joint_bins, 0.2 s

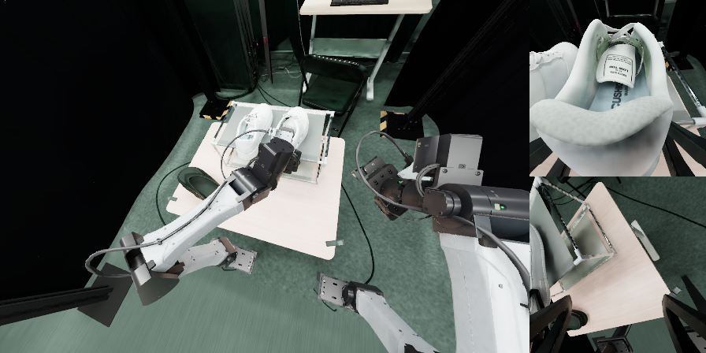R joints 6 75 89 -74 -11 46, 289 -168 282, 46 24 -86, -49 -73 -47, 97. L joints -32 75 64 -22 -28 -12, 374 90 269, 88 0 -48, -3 -100 -6, 83. Camera 59 3 717, 40 23 -89, 27 -95 -13

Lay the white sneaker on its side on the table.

128 128 128 128 128 128 255 127 127 128 128 128 128 111
